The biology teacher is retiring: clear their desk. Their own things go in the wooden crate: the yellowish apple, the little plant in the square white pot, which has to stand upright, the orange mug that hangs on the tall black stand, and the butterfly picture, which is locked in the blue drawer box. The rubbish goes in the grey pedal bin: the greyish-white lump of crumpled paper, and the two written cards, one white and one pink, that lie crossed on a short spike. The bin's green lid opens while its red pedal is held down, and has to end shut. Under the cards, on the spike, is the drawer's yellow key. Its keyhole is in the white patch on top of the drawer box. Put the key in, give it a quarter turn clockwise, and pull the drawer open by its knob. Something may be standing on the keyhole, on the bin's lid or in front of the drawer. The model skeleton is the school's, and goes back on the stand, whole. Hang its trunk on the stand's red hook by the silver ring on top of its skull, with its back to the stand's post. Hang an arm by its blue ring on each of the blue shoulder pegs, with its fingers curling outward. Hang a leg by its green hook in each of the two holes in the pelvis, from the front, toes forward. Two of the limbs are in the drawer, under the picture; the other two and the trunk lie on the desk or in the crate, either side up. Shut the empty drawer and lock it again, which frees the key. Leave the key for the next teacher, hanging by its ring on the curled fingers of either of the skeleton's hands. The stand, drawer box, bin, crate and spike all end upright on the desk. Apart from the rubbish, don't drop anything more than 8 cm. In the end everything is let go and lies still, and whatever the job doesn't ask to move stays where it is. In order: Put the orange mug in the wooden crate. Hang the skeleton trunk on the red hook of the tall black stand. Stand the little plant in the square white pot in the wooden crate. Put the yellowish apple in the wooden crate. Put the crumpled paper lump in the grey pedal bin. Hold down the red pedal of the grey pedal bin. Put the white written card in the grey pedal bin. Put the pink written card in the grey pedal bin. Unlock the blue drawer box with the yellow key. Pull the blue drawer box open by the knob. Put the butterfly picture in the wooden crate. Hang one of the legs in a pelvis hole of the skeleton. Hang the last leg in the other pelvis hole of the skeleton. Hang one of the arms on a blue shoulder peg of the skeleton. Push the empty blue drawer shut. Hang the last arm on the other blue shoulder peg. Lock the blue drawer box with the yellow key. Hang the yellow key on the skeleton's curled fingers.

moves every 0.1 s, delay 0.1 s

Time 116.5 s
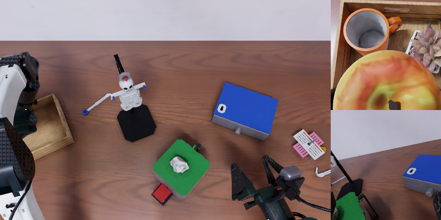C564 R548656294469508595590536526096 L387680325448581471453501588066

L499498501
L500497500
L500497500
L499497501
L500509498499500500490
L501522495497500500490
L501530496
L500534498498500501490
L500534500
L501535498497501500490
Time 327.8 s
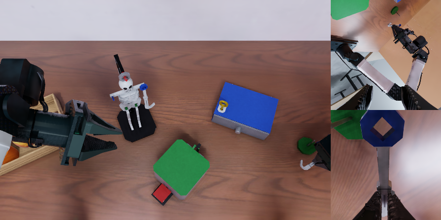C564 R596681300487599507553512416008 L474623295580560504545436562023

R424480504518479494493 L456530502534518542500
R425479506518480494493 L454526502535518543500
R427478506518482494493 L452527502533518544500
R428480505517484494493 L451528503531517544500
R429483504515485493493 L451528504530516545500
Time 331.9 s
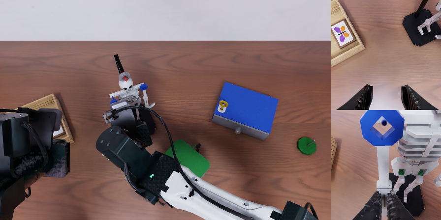C564 R469657323470552580594501535008 L439642299503582557600501493023

R498501502
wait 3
R499502501
R499502503500500500493
R498503504
R497504504499501501493
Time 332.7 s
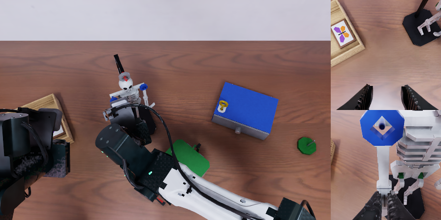C564 R468657324470551580594501534008 L439642299503582557600501493023

R498504504
R498504505
R498503506499499502493
R497503506
R496503504499498502493
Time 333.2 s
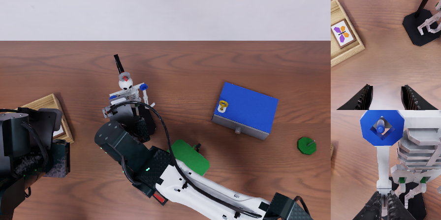C564 R468659327470551580594502534008 L439642299503582557600501493023

R495502502500497501493
R497501500
R498501499
R499502499
R499502499
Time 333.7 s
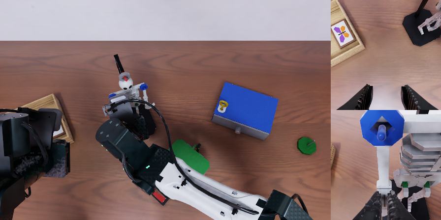C564 R467659327468551580594503535008 L439642299503582557600501493023

R499502499
R499502499
R500502499
hold
hold
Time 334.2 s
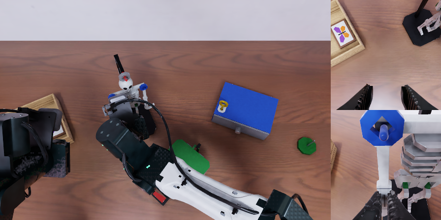C564 R466659327467551580593503536008 L439642299503582557600501493023

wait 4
R501501500500500500515
R501501499500500500515
R501502499499500500511
R501503499
R501502499
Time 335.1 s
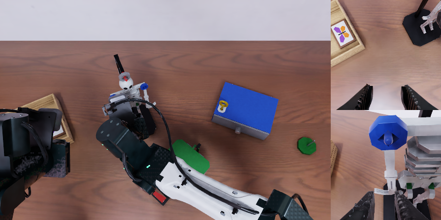C564 R466659327467550580593504536021 L439642299503582557600501493023

R501502499
R504494492500500500500
R508485484
R514477482501501501500
R517466483502503504500
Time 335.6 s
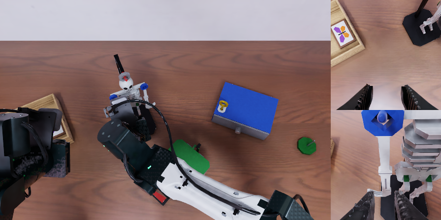C564 R470658325469553578593502536021 L439642299503582557600501493023

R527466491499507506505
R536473499494511505505
R551488510487516504509
R560494521483520505507
R562493528480523508510
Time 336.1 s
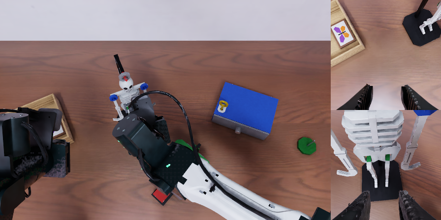C564 R488659325484568572598500521032 L439642299503582557600501493023

R560492531480524510507
R559498532479524510509
R558509531478523509506
R558519528477522508508
R557521528478522507506
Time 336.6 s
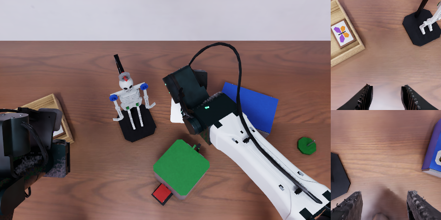C564 R520663336504589546599504484047 L439642299503582557600501493023

R552521527479521506507
R547521527480519506505
R535515520485515505505
R526509515488512504500
R510501509495507503500
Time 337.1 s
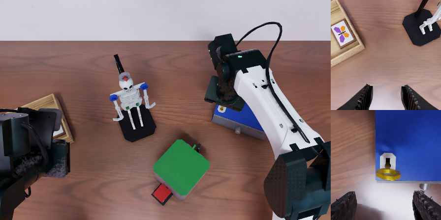C564 R543674343510599513591496459057 L439642299503582557600501493023

R499497509500503503500
R495495505502502502500
R496495505
R497496504
R497496504
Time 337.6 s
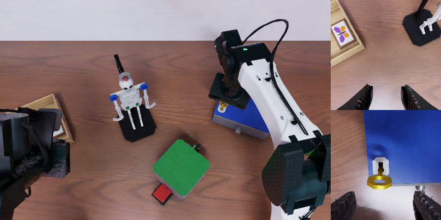C564 R543673344508599512590498457057 L439642299503582557600501493023

R497498503
R498499502
hold
hold
hold
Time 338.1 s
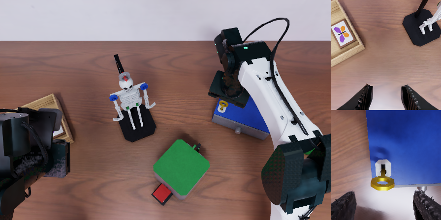C564 R543673345508599513590499455057 L439642299503582557600501493023

hold
R500513496498498500500
R499526493496497499500
R499531492496497499500
R498530492497497499500
R498523494498497499500
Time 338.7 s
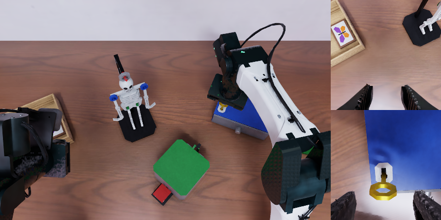C564 R543679345508599513590499455057 L439642299503582557600501493023

R498518494498497499500
R498509496499498500500
R497502498
R497502497
R498502498
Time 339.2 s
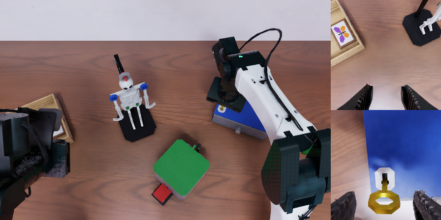C564 R543681345508599513590499456057 L439642299503582557600501493023

R497501499
R498500499
R498500499
R497501499
R498500499
R498500499
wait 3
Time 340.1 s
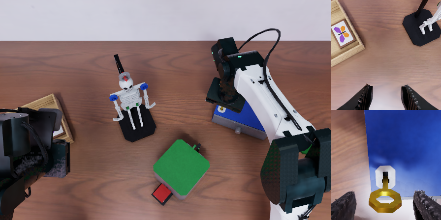C564 R542681345507599512590499457057 L439642299503582557600501493023

hold
R500500500501500500460
R500500500501500500460
R500501499501500500465
R500501499500500500474
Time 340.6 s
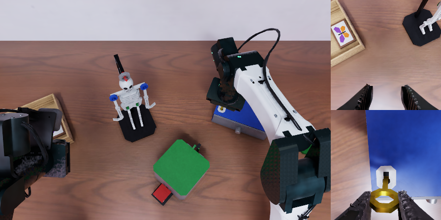C564 R542681345507599513590499457027 L439642299503582557600501493023

R500501499500500500474
R500500499500500500474
R503500499500492500490
R505500499499483500490
R505500499499470500490
R503500500499460500490
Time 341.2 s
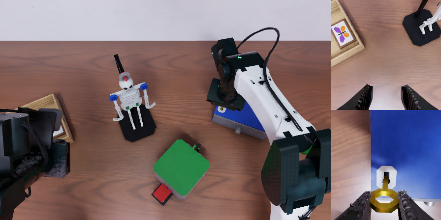C564 R542681345507599514595498470027 L439642299503582557600501493023

R503500501500451500490
R503500502500446500490
R503500502500443500490
R502500503500441500490
R501500504501440500490
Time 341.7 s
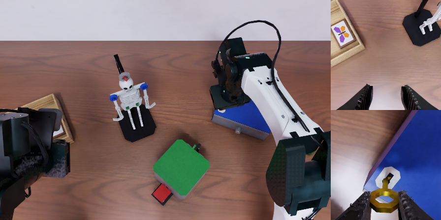C564 R542681345496599514592498540027 L439642299503582557600501493023

R501499504501439500490
R501500504500444501490
R500500503500448502490
R500500503501458502490
R500500503501465503490
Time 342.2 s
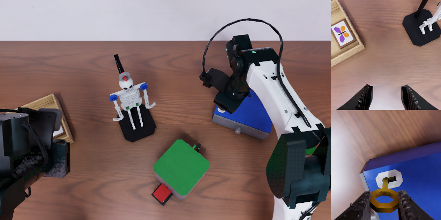C564 R542681345491599508553498585027 L439642299503582557600501493023

R499500502500476503490
R499500503500483503490
R499499503500492503490
R499499503500498503490
R498499503499503503490
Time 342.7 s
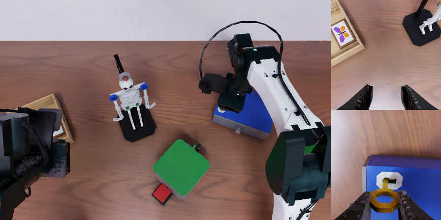C564 R542681345489599507534497594027 L439642299503582557600501493023

R498500502499506503490
R498500502499506503490
R499500502499505503490
R500500502499504503490
R500500502499503503490
